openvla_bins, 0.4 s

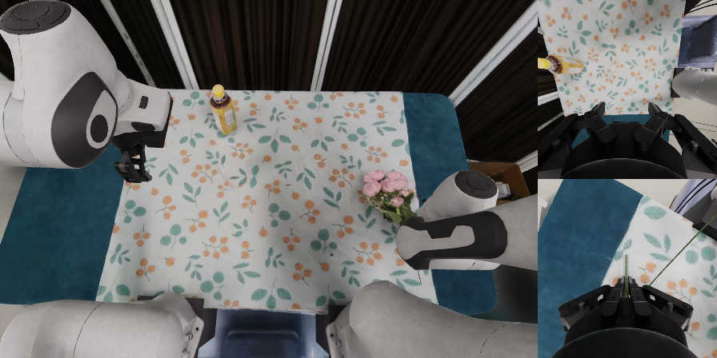R 401 174 823, 8 51 86, -90 40 -16, 7. L -242 -45 610, 0 38 92, -6 92 -38, 85. Camera 860, 0 -36 -93

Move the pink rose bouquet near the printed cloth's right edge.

128 128 129 128 128 128 15 128 128 128 128 128 128 255
